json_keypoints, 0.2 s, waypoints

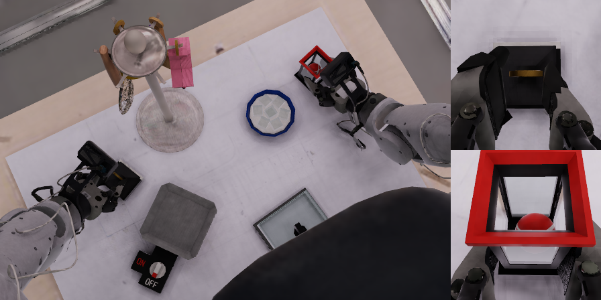R 476 -323 33, 88 28 -38, 31 -95 0, 46. L 451 154 57, 30 -64 -71, -91 -42 -1, 23. Camera 195 35 1134, 19 -10 -98, -45 -89 0
{"right": {"points": [369.9, -357.0, 78.5, 465.4, -291.4, 33.1, 485.8, -354.6, 33.1]}, "left": {"points": [415.1, 230.4, 141.7, 431.7, 144.9, 56.4, 470.5, 162.8, 56.7]}}

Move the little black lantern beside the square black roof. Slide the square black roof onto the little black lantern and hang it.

{"right": {"points": [369.9, -357.1, 79.5, 467.7, -298.1, 34.2, 483.7, -347.9, 34.2]}, "left": {"points": [415.2, 230.7, 141.6, 438.0, 148.0, 56.5, 464.2, 160.1, 56.7]}}
